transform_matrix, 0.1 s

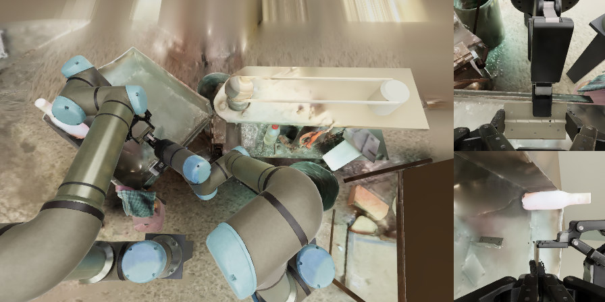R 416 318 680, 52 74 -42, 25 35 91, 2. L 433 329 677, -24 -34 -91, -81 58 0, 74. Camera 77 0 1461, 35 2 -94, 2 -100 -1
right matrix: -0.816 0.246 0.523 0.416 0.578 0.345 0.740 0.318 0.001 0.906 -0.424 0.680; gripper: 0.002
left matrix: -0.527 -0.814 -0.244 0.433 -0.739 0.581 -0.340 0.329 0.419 0.001 -0.908 0.677; gripper: 0.074

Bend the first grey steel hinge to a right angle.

right matrix: -0.837 0.162 0.522 0.416 0.539 0.403 0.740 0.318 -0.090 0.901 -0.425 0.681; gripper: 0.000
left matrix: -0.527 -0.814 -0.245 0.434 -0.739 0.581 -0.340 0.331 0.419 0.002 -0.908 0.676; gripper: 0.087
